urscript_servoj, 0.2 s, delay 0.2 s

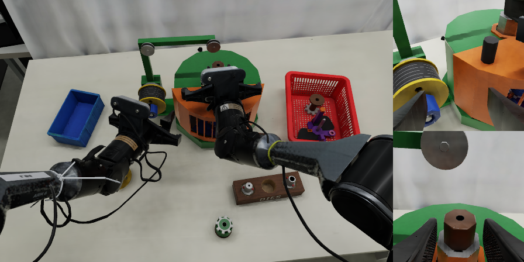R joints 44 116 -64 57 -50 -36, 460 -37 197, 98 8 -18, 8 -100 0, 40. L joints -30 97 -33 -11 -37 4, 377 103 155, 85 -36 -38, -37 -93 3, 53. Camera -6 8 716, 51 1 -86, -1 -100 -2
servoj([0.7710, 2.0181, -1.1103, 0.9924, -0.8789, -0.6229]) # right
rq_move(152) # right
servoj([-0.5306, 1.6959, -0.5786, -0.1977, -0.6541, 0.0657]) # left
rq_move(119) # left

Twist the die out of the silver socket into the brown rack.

servoj([0.7481, 2.0462, -1.1635, 0.9841, -0.8465, -0.6364]) # right
rq_move(151) # right
rq_move(116) # left
